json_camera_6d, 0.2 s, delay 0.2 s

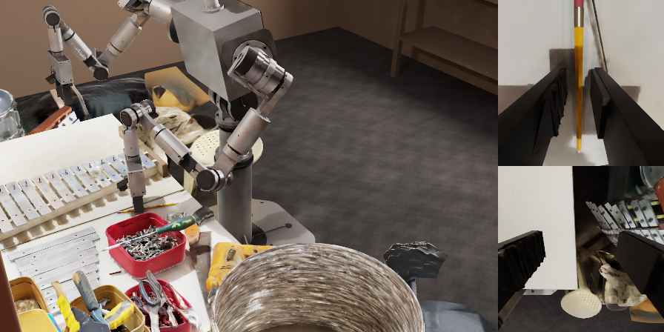R -679 -254 2283, -1 86 51, -53 -44 73, 72. L -334 118 1870, 0 85 52, -27 -50 82, 22. Camera 1080, 0 -85 -52
{"right": {"position": [-0.679, -0.254, 2.283], "rotation": [-0.850, 0.262, -0.456, -0.526, -0.442, 0.726], "gripper": 0.072}, "left": {"position": [-0.334, 0.118, 1.870], "rotation": [-0.963, 0.139, -0.232, -0.270, -0.502, 0.821], "gripper": 0.022}}

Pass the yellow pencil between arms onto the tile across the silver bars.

{"right": {"position": [-0.682, -0.256, 2.281], "rotation": [-0.850, 0.260, -0.457, -0.526, -0.442, 0.727], "gripper": 0.072}, "left": {"position": [-0.335, 0.121, 1.872], "rotation": [-0.964, 0.138, -0.227, -0.266, -0.495, 0.827], "gripper": 0.022}}
